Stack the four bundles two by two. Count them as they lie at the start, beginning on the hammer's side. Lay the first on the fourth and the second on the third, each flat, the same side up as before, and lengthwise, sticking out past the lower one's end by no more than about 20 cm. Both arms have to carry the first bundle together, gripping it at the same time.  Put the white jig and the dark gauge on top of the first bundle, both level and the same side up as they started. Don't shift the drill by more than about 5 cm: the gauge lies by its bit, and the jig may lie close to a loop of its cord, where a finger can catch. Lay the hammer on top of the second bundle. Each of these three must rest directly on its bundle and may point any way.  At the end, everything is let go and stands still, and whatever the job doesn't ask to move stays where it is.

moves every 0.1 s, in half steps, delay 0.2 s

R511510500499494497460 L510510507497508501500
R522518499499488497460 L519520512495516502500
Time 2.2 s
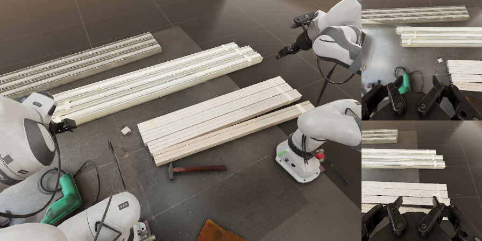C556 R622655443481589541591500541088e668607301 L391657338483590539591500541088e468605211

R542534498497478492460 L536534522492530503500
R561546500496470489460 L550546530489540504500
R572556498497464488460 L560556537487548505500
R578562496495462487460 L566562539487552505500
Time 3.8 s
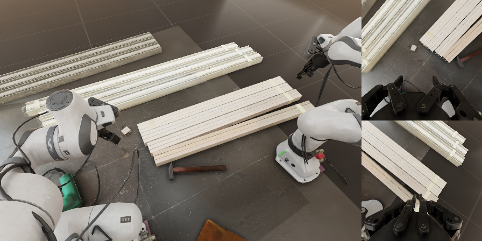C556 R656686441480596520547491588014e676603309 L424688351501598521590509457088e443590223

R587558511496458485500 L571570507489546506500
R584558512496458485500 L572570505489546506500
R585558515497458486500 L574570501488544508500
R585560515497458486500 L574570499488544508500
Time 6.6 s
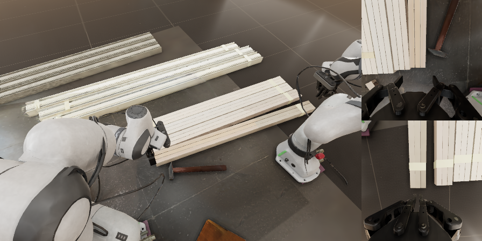C556 R703724440499600499466501594014e685590345 L463724348500600500536500407088e439578264

R507500505
R503500503
hold
hold
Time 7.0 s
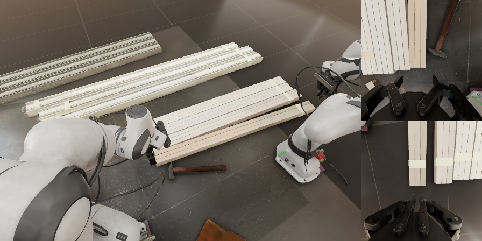C556 R704724441500600500465500594014e685590345 L463724348500600500536500407088e439578265

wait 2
R501512498
R503524497
R505548493
R506564492
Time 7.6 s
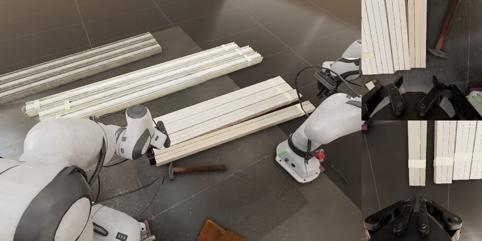C556 R704725441500600501464500593014e686590346 L463724348500600500536500407088e439578265

R505572493
R502570494498504499500
R496562498
R491554501498506499500
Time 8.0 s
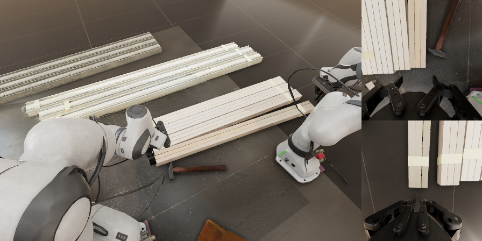C556 R706734440500600501463499593014e689591352 L463724348500600500536500407088e439578265

R477536497 L490504498
R464520493 L483506495
R448508489502506501500 L469512491
R437506480502506501500 L458518486
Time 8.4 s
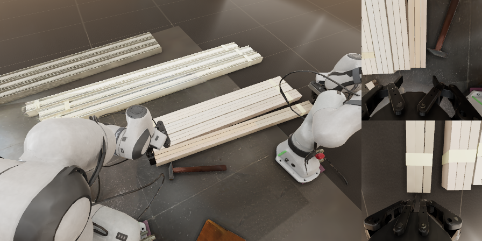C556 R705742439501600499463501593014e692593358 L463724348500600500536500407088e439578265

R429502472 L451524483
R419502465 L449524482499502502500
R422504464e478486491 L459520484
R424506463498504504500e481488489 L469514487
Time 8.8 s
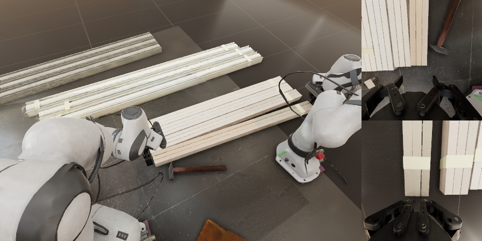C556 R700742439502600501464499593014e690592359 L458726347501600500536499407088e439578265

R432506466498504504500 L476510490
R433508469499506506500 L479510489
R435508470498506506500 L481508489
R440508472498504506500 L482508490
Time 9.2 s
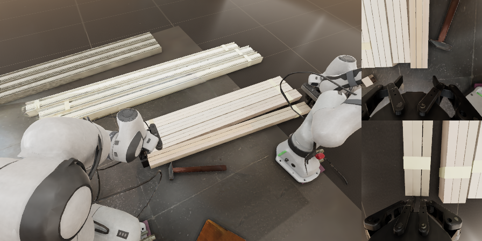C556 R695742437503600501463500593014e687590359 L455728346500600499536499407088e439578266

R443506471498504506500 L484506491
R443506471498504506500 L486506492
R441506470499506506500e499500482 L488506493
R442508473499506506500e501500483 L488504493
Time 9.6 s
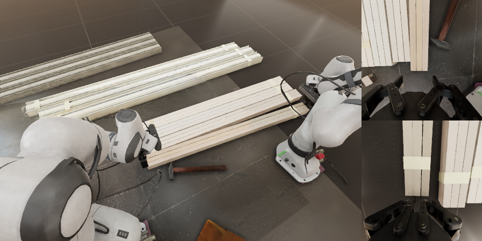C556 R692742436503600501463500593014e685589359 L454728346500600499536499407088e439578266

R446508475499506506500 L488504493
R449508476499504508500 L490504493
R451508477499504508500 L493502495
R453508478499504508500
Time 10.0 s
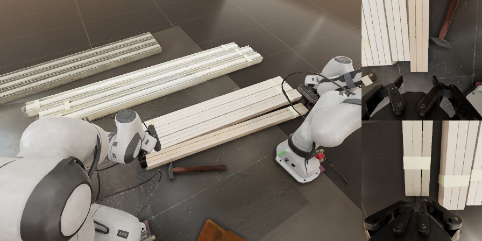C556 R690742435504600501464500593014e684588359 L453729346500600499535499406088e439578266

R453508478499504508500
R453508478497504507500
R453508478497504507500
R453508478497504507500
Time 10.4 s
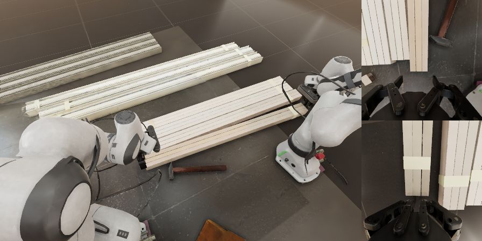C556 R690742435504600501464500593014e684588359 L452729345500600499535499406088e438578266

R453508478497504507500
R453508478497504507500
R453508478497504507500
R453508478497504507500
R462510482497504507540 L511506505
R470512485497504507540 L521514507
R482514490499504508540 L532532512
R493516497499504508540 L542548514
R500514504499502508540 L539554510
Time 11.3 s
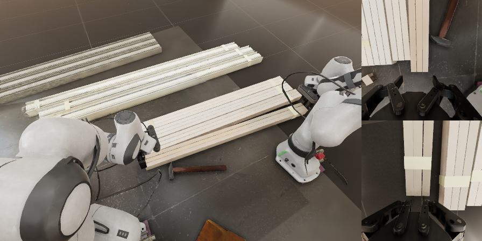C556 R690742434503600501464500593031e684588359 L453729346500600500535501406088e439578267

R505512513499502506540 L532554507
R503508512499502506533 L523548508
R497508507499502506524e539526480 L519542511
R483508499499500506515e534522477 L518538510
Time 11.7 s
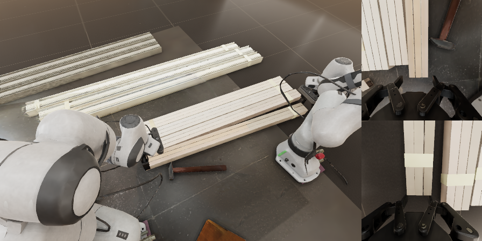C556 R692743434503600500465501594068e686589360 L456734346499600501534501406088e441579274

R468508493499500508506 L518536510
R454508487499502508500 L518534508
R445508481496504509500 L518534508
R450506481497506507500 L517528505
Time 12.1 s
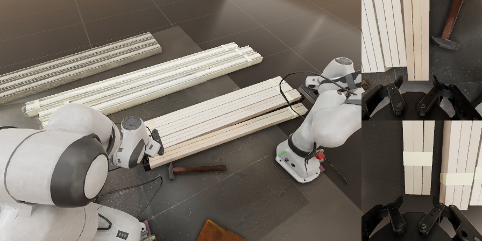C556 R691744435502600501463500593088e688590359 L456738346499600501534501406088e442579280

R452502484497506507500 L517526505
R456502486498506506500 L517522505
R459500484498506506500 L517522507
R461500483498506506500e515510474 L517520507
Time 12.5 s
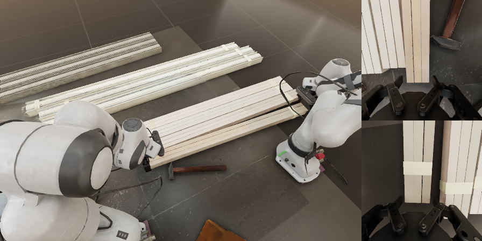C556 R686745433500600500462500593088e688590359 L456741346499600501534501406088e443580283

R470500485499506506500e516512472 L517518507
R471500486499506506500 L517520505
R470500485499508506500 L517520505
R466500488499506506500 L517522505
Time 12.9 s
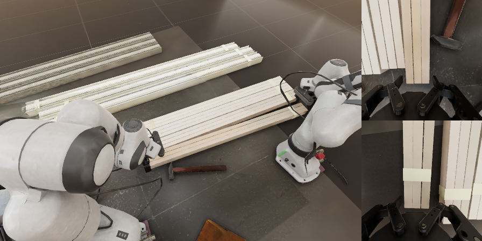C556 R683745432499600499462500593088e687590359 L456742346499600501534501406088e444581285

R468498488500506504500 L517522505
R473498493500506504500 L517518505
R479498493500506504500e520514474 L517516507
R483498495500506504500e522514475 L517514507
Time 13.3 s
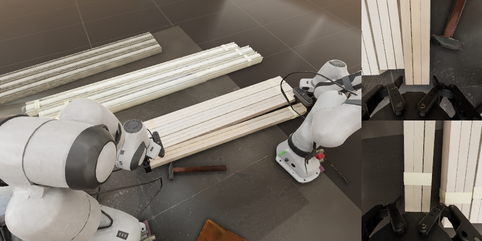C556 R681745431499600499462500593088e687590359 L456743346499600501534501406088e444581286

R485498496500506504500 L517514507
R483498495500506504500 L517512505
R485500494498506504500 L514512504
R489500495 L509510504
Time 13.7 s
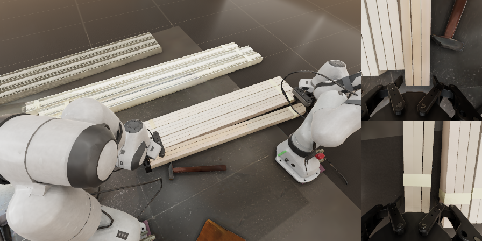C556 R680745431498600500463500593088e688590358 L457744346500600500535501406088e445581287

R494500498 L504506502
hold
hold
hold
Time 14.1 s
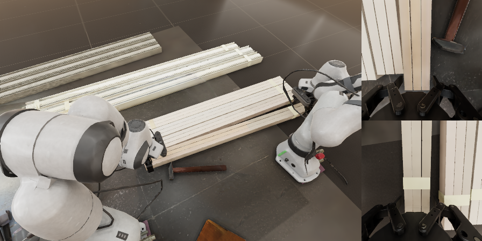C556 R678745430496600499465499594088e690592355 L458745347500600499535499406088e446582290

L498496499
L498496499
L498496499
L498496499
L498496499
L498496499
L498496499
L498496499
L498496499
L499498497
L497498497
L498500495
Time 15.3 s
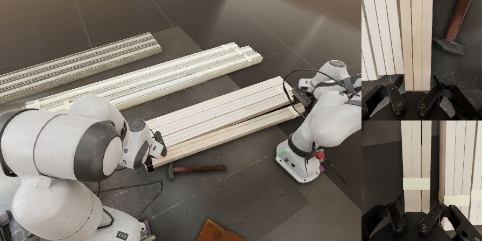C556 R678745430496600499465499594088e690592355 L458745347500600500535500406088e446582290

L498500495
L498500495
L497500497
hold
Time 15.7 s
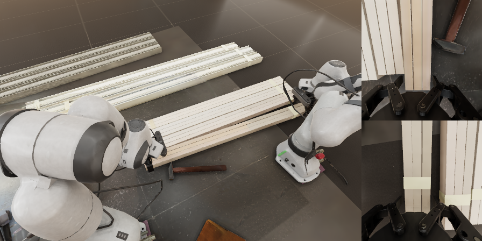C556 R679745430497600499465500594088e690592355 L458745347500600500535500406088e446582290

hold
hold
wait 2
R500500500500500500460 L500500500500500500460
R500500500500500500460 L500500500500500500460
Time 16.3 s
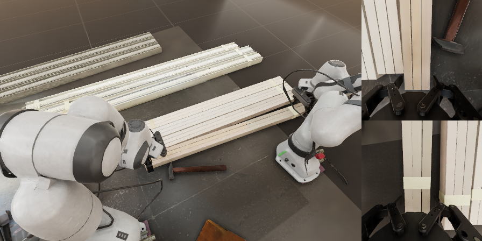C556 R678745430497600499465500594088e690592356 L458745347500600500535500406088e446582289

R500500500500500500460 L500500500500502500460
R500500500500500500460 L500500500500502500460
R500500500500500500460 L500502500500502500460
R498502499502500501460e509506493 L500502500500502500460
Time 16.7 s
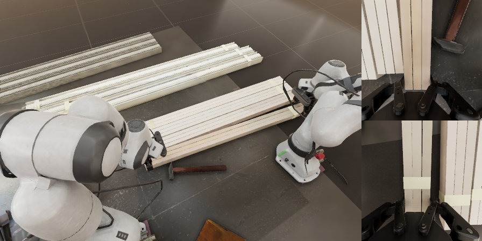C556 R678745430497600499465500594064e690592356 L458745347500600500535500406066e446582289

R498488499502500501460e503502477 L500488500500502500460
R500474500 L500476500500502500460
R500450500 L500450500
R499428502 L499424502
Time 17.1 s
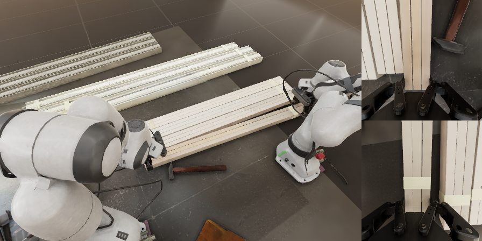C556 R678745430498600499465500594064e689591355 L458745347500600499535500406064e445582288

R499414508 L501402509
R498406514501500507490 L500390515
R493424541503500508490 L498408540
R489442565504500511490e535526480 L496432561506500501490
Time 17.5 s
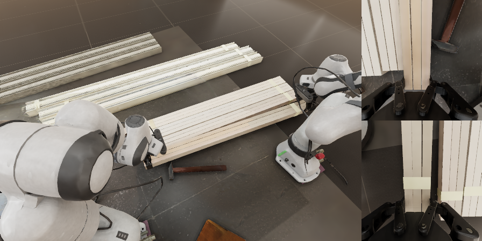C556 R679736430501600498465503594064e686590347 L458738346499600497535498407064e443580281

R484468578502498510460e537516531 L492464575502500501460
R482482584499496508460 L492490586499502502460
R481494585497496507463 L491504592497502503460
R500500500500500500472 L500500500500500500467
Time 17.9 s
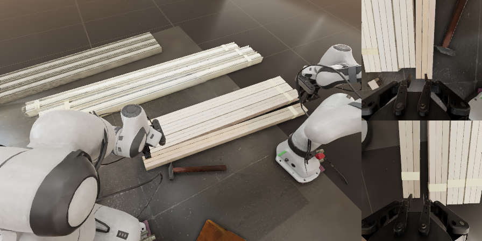C556 R679728440500600501465499594032e688592344 L458727353501600502537501407038e440578270

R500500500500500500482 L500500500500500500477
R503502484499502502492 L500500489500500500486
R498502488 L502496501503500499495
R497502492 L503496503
